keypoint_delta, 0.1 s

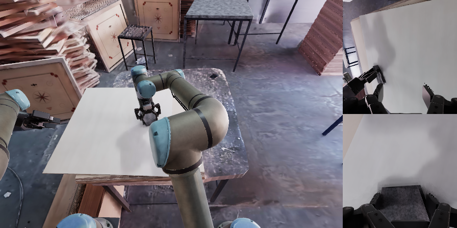R -139 804 620, 9 96 -26, -96 1 -28, 74. L -539 631 480, 70 67 24, -70 70 10, 66. Camera 895, -2 77 64, 100 2 0

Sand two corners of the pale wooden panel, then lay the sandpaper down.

R502500517488500495512500503 L487512505506500495507489495
